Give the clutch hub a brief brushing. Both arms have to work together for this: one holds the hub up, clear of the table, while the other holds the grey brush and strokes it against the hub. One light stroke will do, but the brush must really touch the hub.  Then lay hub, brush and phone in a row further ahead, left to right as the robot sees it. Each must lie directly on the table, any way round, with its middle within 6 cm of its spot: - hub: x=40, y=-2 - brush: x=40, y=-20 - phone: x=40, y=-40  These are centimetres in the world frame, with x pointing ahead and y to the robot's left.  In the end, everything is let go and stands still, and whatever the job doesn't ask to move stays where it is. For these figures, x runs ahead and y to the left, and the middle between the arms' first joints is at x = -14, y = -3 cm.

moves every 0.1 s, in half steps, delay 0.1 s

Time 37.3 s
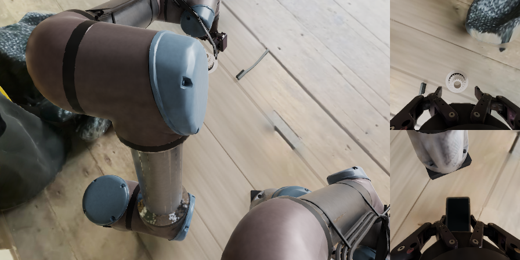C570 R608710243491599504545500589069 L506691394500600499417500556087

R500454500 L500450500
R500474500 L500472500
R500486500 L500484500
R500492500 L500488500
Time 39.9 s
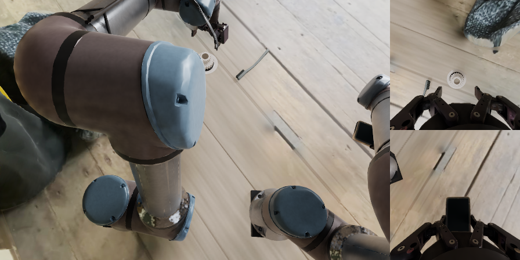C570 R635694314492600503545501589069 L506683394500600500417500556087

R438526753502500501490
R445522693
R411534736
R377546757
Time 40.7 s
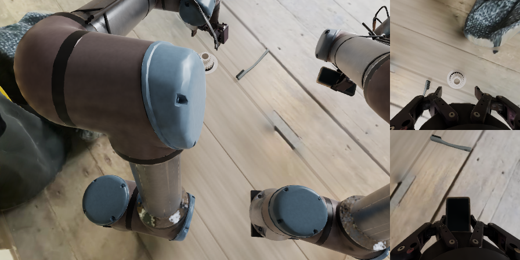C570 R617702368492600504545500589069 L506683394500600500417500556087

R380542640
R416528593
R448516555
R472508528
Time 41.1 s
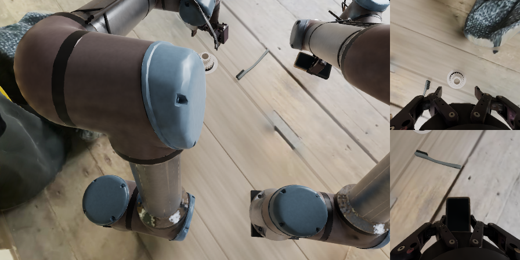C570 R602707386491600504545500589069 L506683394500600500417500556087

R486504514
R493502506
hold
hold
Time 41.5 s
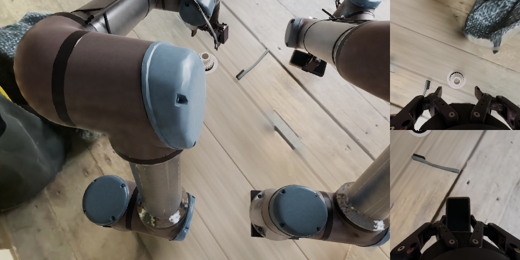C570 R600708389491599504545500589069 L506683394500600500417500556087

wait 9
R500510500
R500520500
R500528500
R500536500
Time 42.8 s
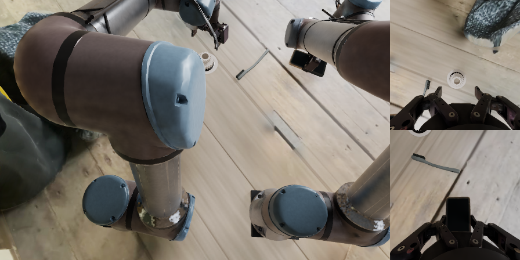C570 R600708389491599504545500589069 L506683394500600500417500556087

R500534500
R500530500
R499522502
R499516502
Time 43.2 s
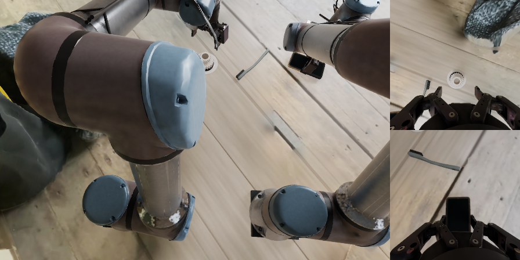C570 R600712389491599504545500589069 L506683394500600500417500556087

R499510502500500500519
R500508500500500500519
R500504500500500500519
R500504500500500500519
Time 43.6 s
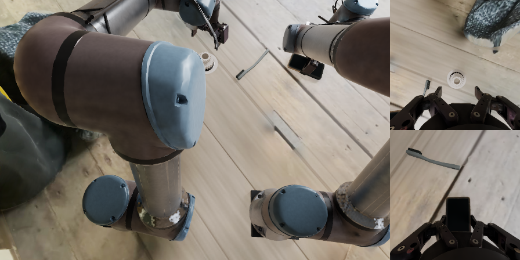C570 R600713389491599504545500589071 L506683394500600500417500556087

R500458500500500500514
R500414500
R500370500
R499336502
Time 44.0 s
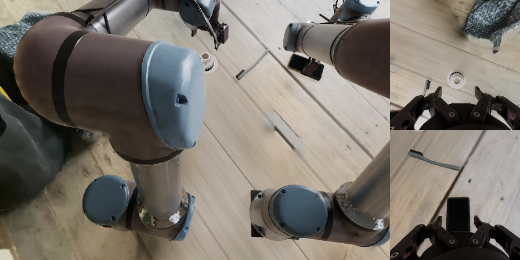C570 R600710389491599504545500589087 L506683394500600500417500556087

R499366502
R500404500
R500442500
R500468500
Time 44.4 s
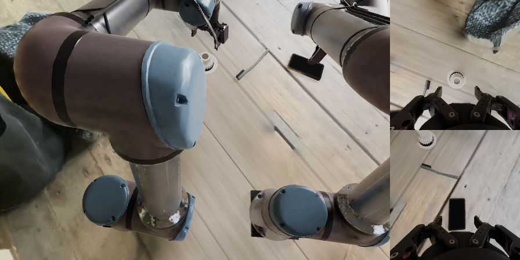C570 R600694389491599504545500589087 L506683394500600500417500556087

R499482502
R499490502
R499494502
hold
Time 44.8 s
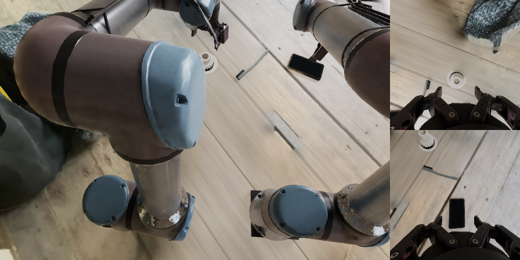C570 R600691389491599504545500589087 L506683394500600500417500556087

hold
hold
hold
hold
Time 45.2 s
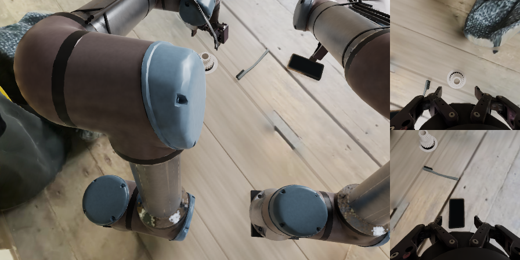C570 R600691389491599504545500589087 L506683394500600500417500556087

hold
hold
hold
hold
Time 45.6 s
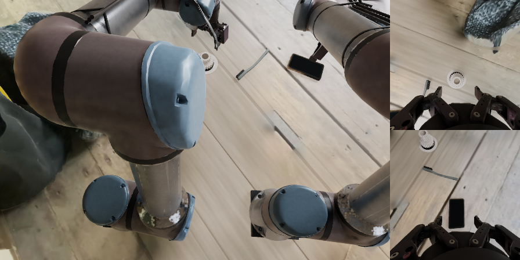C570 R600691389491599505545500589087 L506683394500600500417500556087

hold
hold
hold
hold
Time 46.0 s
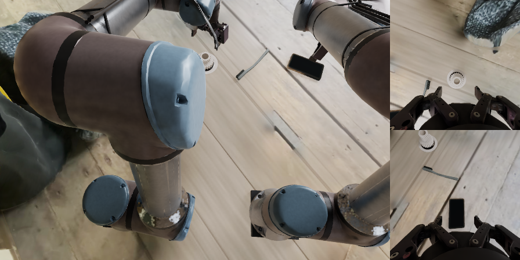C570 R600691389491599505545500589087 L506683394500600500417500556087

hold
hold
hold
hold
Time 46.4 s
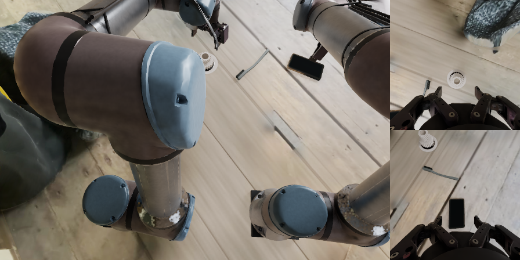C570 R600691389491599504545500589087 L506683394500600500417500556087

done
